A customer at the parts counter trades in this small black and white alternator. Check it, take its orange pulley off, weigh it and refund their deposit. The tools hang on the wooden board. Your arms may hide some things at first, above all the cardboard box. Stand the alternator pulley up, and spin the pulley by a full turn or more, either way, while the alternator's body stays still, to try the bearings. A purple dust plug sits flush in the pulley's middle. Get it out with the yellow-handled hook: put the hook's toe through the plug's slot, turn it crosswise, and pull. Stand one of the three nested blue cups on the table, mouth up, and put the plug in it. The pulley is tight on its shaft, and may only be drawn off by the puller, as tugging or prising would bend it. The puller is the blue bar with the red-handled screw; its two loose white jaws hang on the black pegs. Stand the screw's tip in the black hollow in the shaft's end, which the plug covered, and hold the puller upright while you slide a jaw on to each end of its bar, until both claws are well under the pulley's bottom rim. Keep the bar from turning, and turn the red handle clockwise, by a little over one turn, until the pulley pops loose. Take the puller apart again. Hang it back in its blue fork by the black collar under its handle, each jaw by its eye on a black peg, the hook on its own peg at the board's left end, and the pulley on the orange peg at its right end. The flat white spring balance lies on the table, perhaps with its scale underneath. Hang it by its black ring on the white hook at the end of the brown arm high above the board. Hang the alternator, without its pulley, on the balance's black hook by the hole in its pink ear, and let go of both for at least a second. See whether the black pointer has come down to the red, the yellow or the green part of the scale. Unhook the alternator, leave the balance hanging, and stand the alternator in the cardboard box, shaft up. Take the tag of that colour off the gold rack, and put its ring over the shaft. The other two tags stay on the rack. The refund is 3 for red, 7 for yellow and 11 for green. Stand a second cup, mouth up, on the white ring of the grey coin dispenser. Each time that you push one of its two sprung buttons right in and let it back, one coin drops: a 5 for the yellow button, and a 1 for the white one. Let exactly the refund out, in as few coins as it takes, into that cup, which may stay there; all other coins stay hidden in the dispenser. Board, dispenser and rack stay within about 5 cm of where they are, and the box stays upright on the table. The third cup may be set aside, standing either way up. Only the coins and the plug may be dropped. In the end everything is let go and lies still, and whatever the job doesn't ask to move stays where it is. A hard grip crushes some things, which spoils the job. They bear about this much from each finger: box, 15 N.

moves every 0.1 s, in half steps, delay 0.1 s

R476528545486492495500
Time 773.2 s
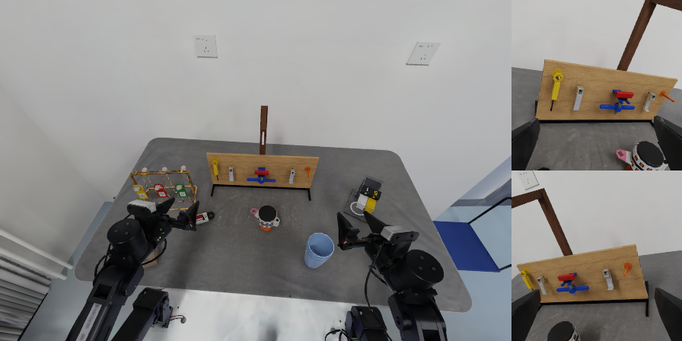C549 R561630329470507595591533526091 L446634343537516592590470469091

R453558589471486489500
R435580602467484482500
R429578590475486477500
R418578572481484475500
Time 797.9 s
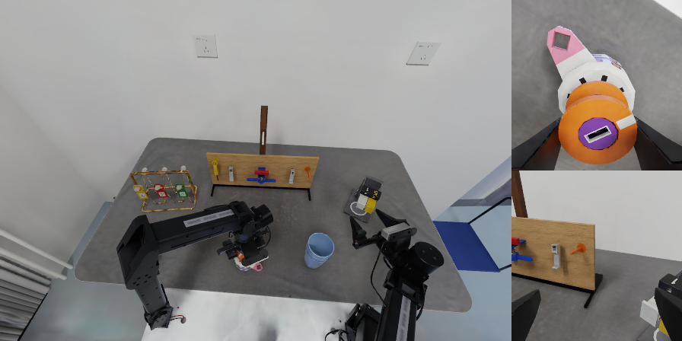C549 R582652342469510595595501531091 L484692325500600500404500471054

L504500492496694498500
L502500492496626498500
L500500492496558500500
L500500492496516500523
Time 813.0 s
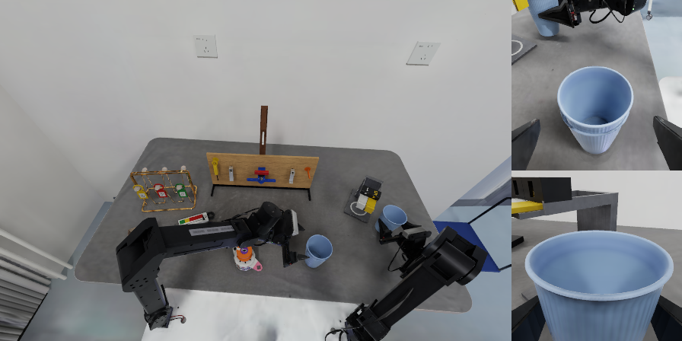C549 R626691361479509597598501521074 L538672325587548502501501400090

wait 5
R487498515498498500490
R475496527496494500490
R468494542496492500490
R471496550498494500490
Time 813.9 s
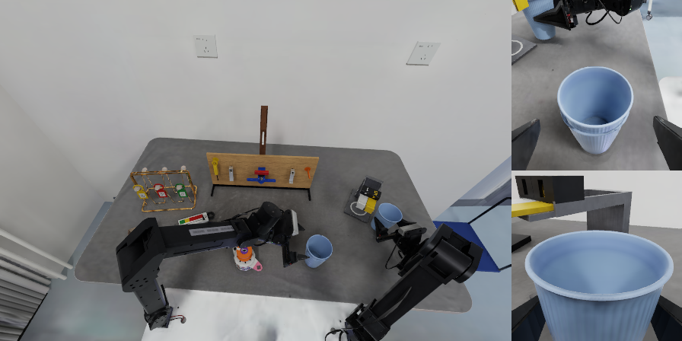C549 R622691364475510596597502525074 L538672325587548502501501400090

R471498556500494500490
R471500558500492500490
R471502556498492502490
R473504552498494502490
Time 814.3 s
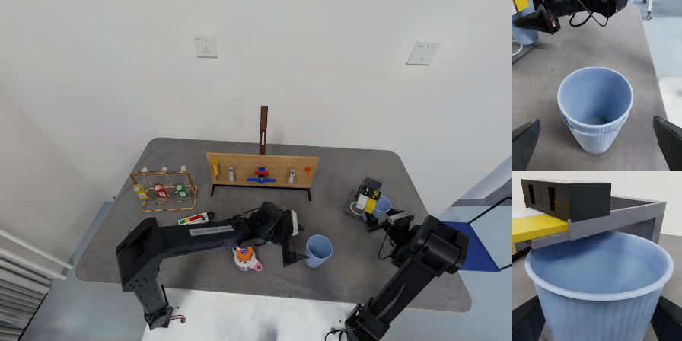C549 R615690375468510594595499533074 L538672325587548502501501400090

R478504543498496504490
R484504539498496504490
R490508531
R493512522498498502490
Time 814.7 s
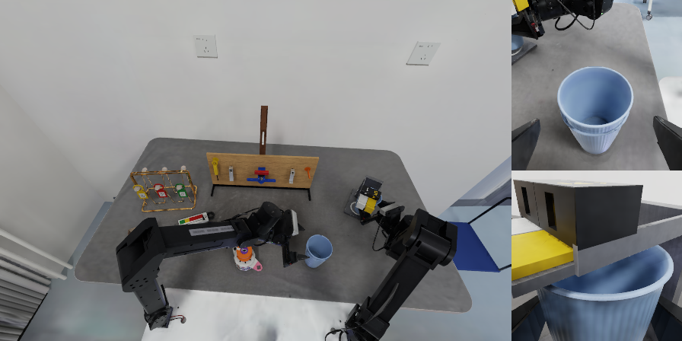C549 R610691383462510592593500538074 L538672325587548502501501400090

R499510512
R502502506
R504500502500502502514
R504502502500502502513
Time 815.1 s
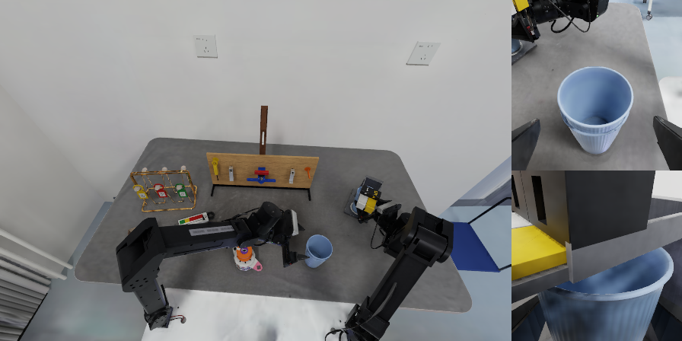C549 R609692385461510592592500539074 L538672325587548502501501400090

R504500502500502500509
hold
hold
hold
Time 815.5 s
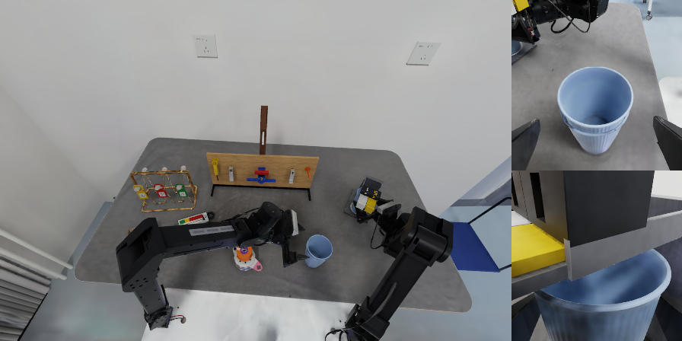C549 R609692385461510592592500539085 L538672325587548502501501400090

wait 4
R513496471 L522512501
R523494441 L542522502
R534492422502502500500 L550528505
R532490418502502498500 L549522509502498500500
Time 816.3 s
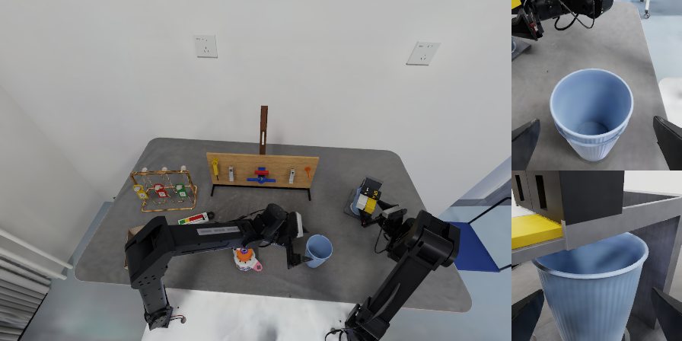C549 R613692378464511593593503536085 L542675325587549500500501400090

R542488414504510498500 L543518510
R551490409504518498500 L536516506
R544458420504526498500 L532516506
R532420432502528498500 L532516506
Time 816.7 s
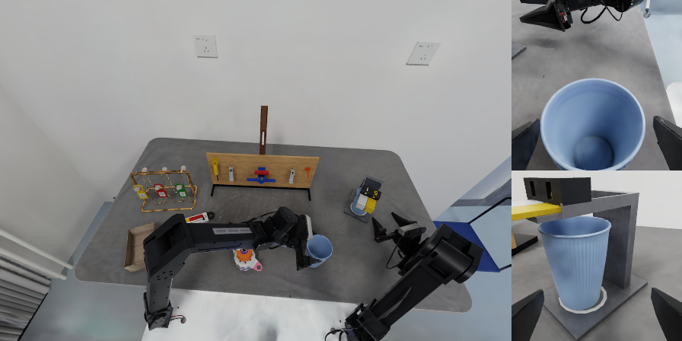C549 R622690362474510596597502526085 L550679325587549500499501400090

R514388459502528498500 L522510507500498498483
R503382474500528502500 L510504505500498498483
R495398486498524506500 L504500506500498498490
R497418488498520506500 L504500506500498498491
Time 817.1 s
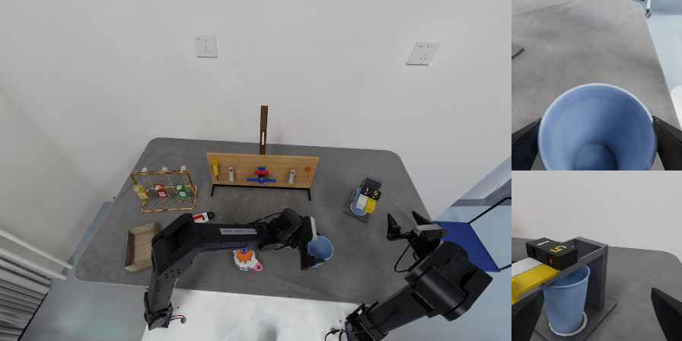C549 R624667354491507599600497509085 L553681325587549500499501400084

R498452492496514508500 L504500506500498498491
R500468496498510506500 L502500506
R500488498498504504500 L502500506
R500496500 L500500504
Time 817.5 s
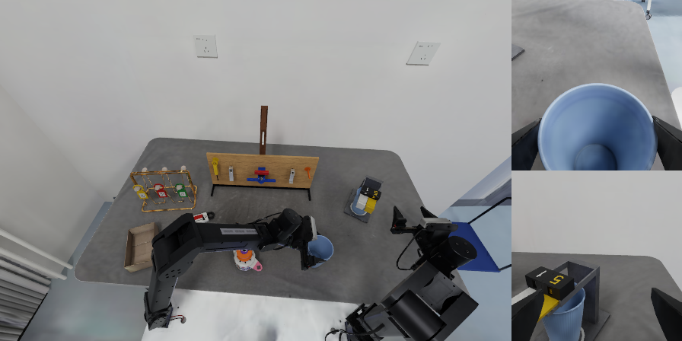C549 R624657352500508600600500500085 L553681325588548500500501400084

hold
hold
hold
L500480500
L500458500
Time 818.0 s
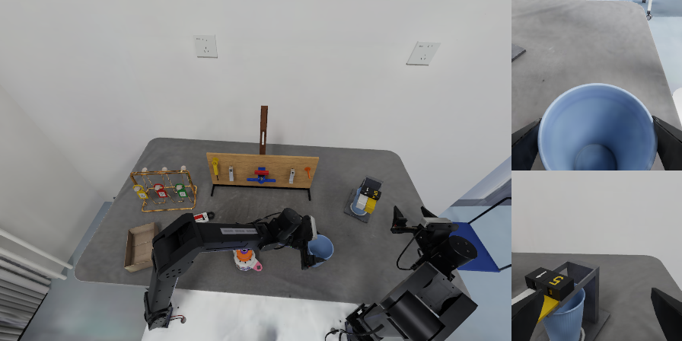C549 R624657352500508600600501500085 L553681326588548501500501400084

L498426500
L498406498
R437504485494478498500 L496398496
R374512469488456499500 L494402494
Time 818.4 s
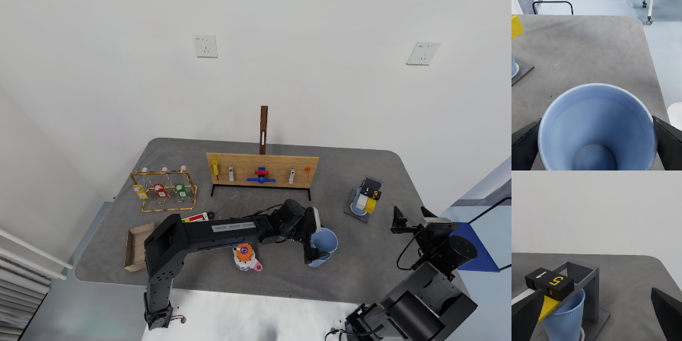C549 R623657352499509600600501501085 L554667326588547501500502400084

R334520459486438499500 L479418511498496504490
R329528455484436499500 L462434530498492504490
R331528453486436497491 L431482562498486506490
R331526451486436497491 L408518583498484504490
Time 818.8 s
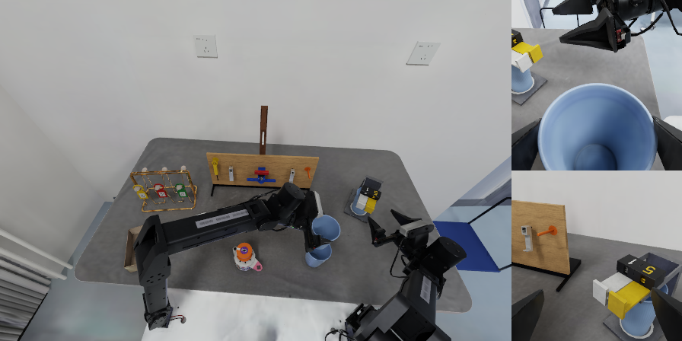C549 R595659345465517592593500535083 L550652331588548505504502400084

R333522451488436495495 L394540584498484504490
R333520449490436493500 L392536576500484500490
R335518449492436492500 L391528562502486498490
R341518450494438492500 L389528558502486498490
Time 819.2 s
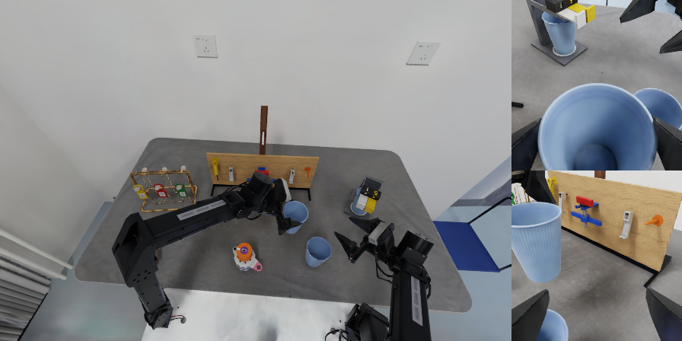C549 R563663337431525568570501571077 L529660348584551516519500402084

R349518454494442492500 L382532548502484498490
R353516456494444492500 L380534540502484498490
R380510466496454494500 L377536528504484496490
R400508473498464496500 L377538520504482496490
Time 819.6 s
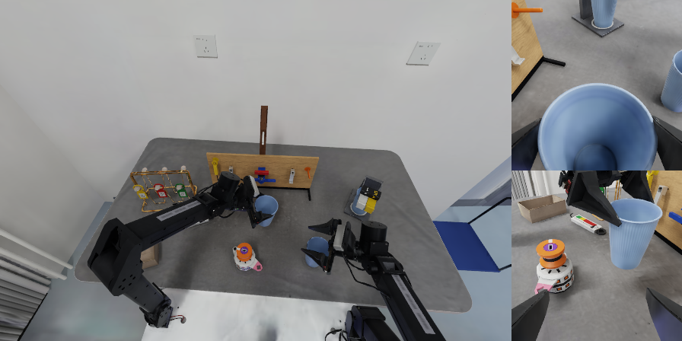C549 R534666328411532534536502593077 L505668359581551528532500405084

R435502485500476496500 L380538508504482496490
R458498492502484498500 L382536500504482496490
R482498499502494500500 L401530491504486496490
R494498500 L421526486504490496490
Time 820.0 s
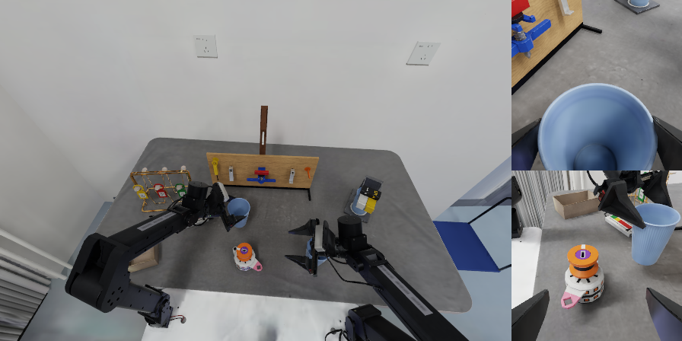C549 R522667325408534519521502598077 L481677361576550541547500412084

L453514486504496496490
L471506487504498498490
L491498490
L500496494
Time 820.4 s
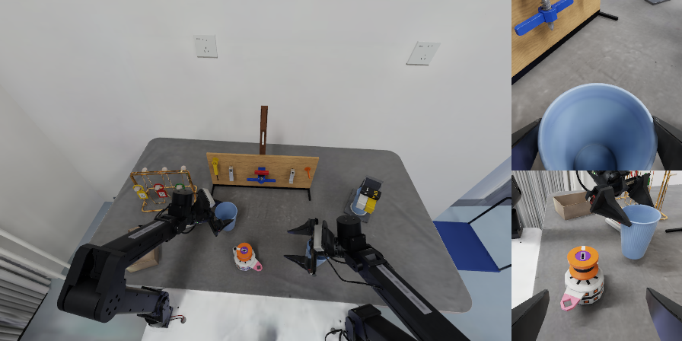C549 R521667325408534519521502598077 L471681360574549546552501415084

L504494494
L504496494
L504496494
L504496494
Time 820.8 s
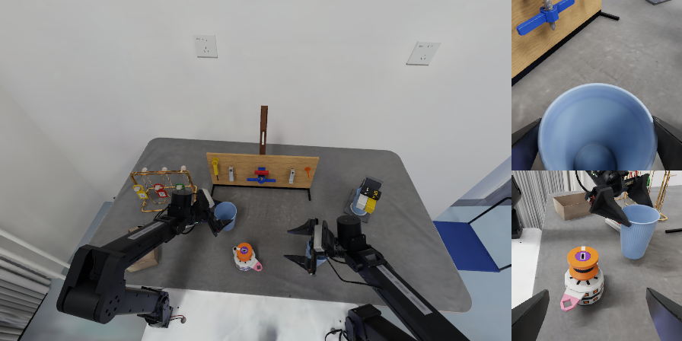C549 R521667325408534519521502598077 L470681360574549546552501415084

L504496494
L502498496
hold
hold
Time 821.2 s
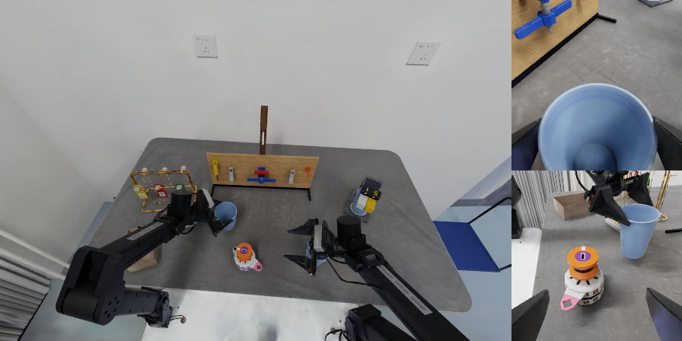C549 R521667325408534519521502598077 L471680360575548546551502414084

hold
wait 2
L498516498496500500490
L496534496
L496536498
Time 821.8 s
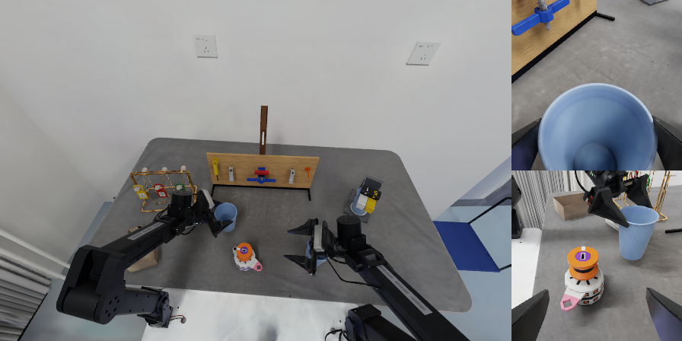C549 R521667325408534519521502598077 L471682359575549544551500414084

L498524504500498500490
L500508508
L498502506
L498502502500498500514
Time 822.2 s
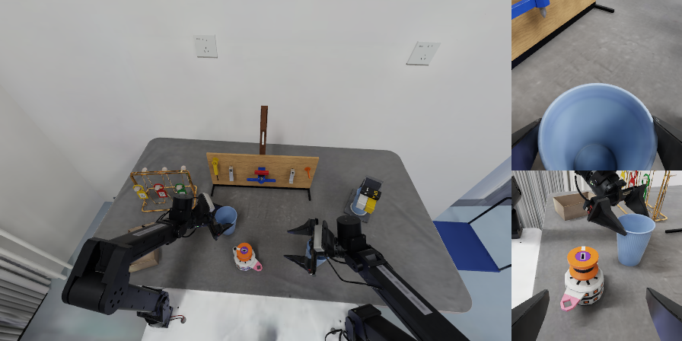C549 R521667325408534519521502598077 L471686359575549544551499414084

L498502502498498500508
L498502502498498500506
L498502502
L498502502
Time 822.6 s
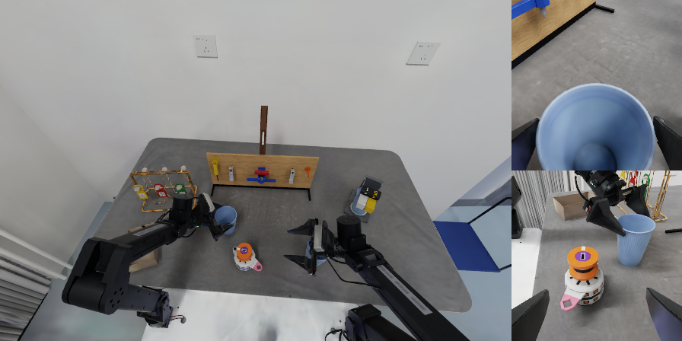C549 R521667325408534519521502598077 L471686359575549544551499414090

hold
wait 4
L482490491
L463478480
L442460471500500502500
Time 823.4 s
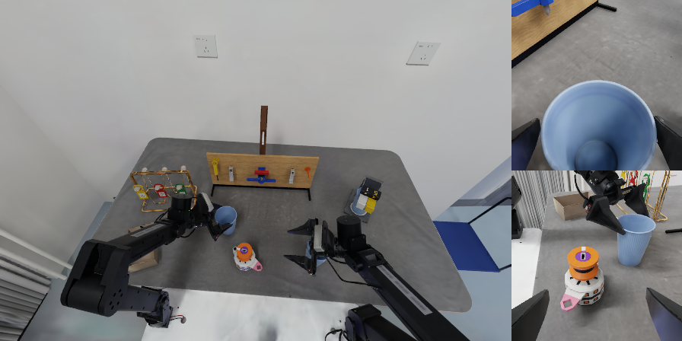C549 R521667325408534519521502598077 L470686359575550544552499415090

L434452463496500502500
L451456523483474513500
L474466579469450522500
L482474621471426524460
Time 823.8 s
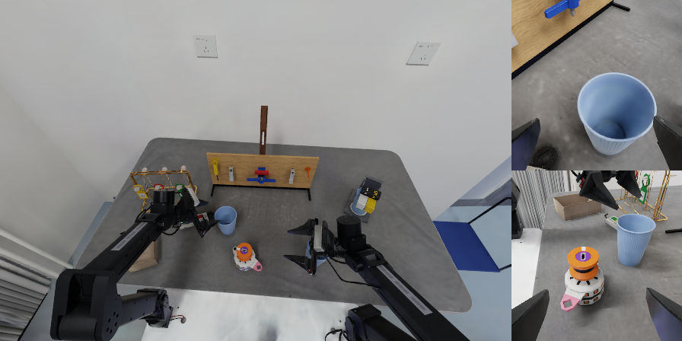C549 R521667325408534519521502598077 L458677357570553548557499418090

L481480627477414519460
L483480625487412513460
L480478621496414508479
L481482599504428504491
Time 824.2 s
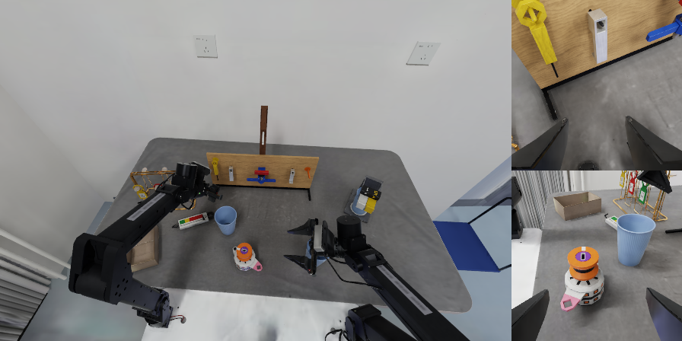C549 R521667325408534519521502598077 L456672383534569564589499455046

L484484581508440502500
L489488553508458500500
L494490534508472498500
L495494518506486498500
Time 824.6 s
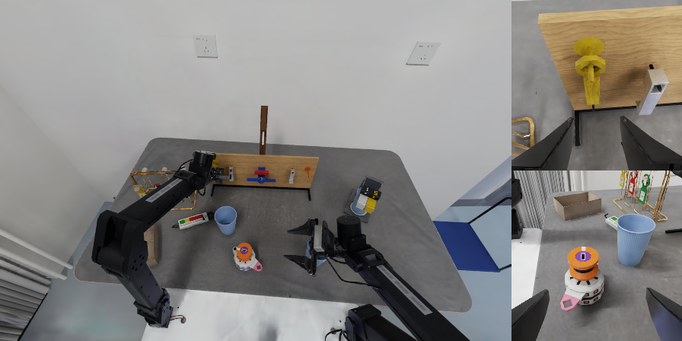C549 R521667325408534519521502598077 L454669400504567574600502493037

L499496510504494500500
L500496506
L500498504
hold
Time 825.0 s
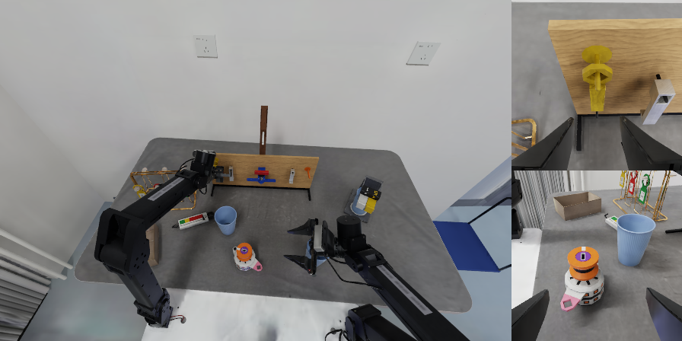C549 R521667325408534519521502598077 L453669401502566575600501497037

hold
hold
hold
hold
hold
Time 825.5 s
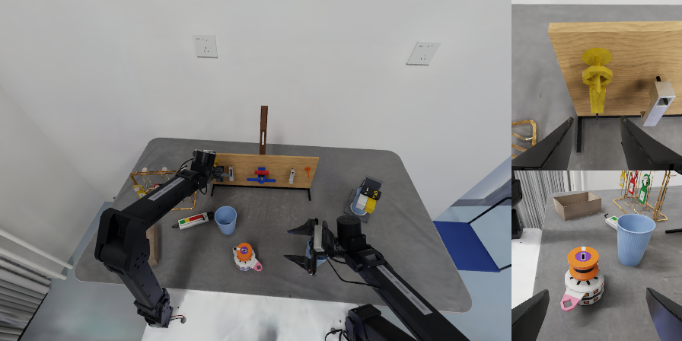C549 R521667325408534519521502598077 L453668402501565576600501497037

L501516518
L502532536
L502536542
L502526538
L502518534
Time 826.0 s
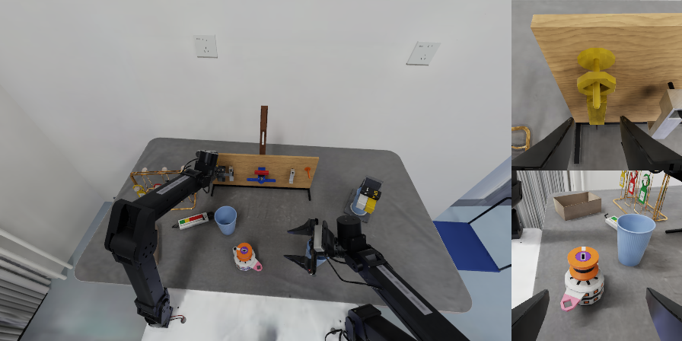C549 R521667325408534519521502598077 L454675407500566575600502498037

L504518530
L503512518500502500464
L502504508500502500464
L500498502500502500478
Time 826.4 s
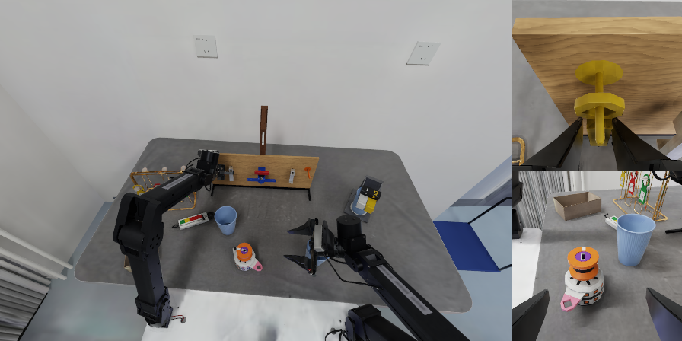C549 R521667325408534519521502598077 L454678412500566576600502498018

L500500500500502500488
L500500500500502500488
L500500500500502500488
hold
hold
